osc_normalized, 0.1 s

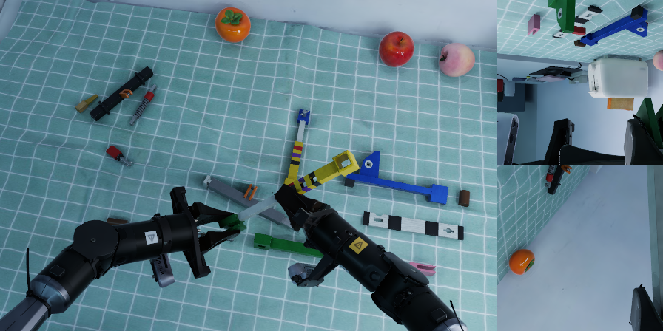R 298 -9 256, 62 75 -23, -23 45 86, 18. L 253 76 207, 41 -78 -47, 89 46 1, 23. Camera -5 3 1022, 41 6 -91, 15 -99 0

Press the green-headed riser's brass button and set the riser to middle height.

[0.000, 0.000, 0.000, 0.000, 0.000, 0.000, 1.00, 0.000, 0.000, 0.000, 0.000, 0.000, 0.000, 1.00]
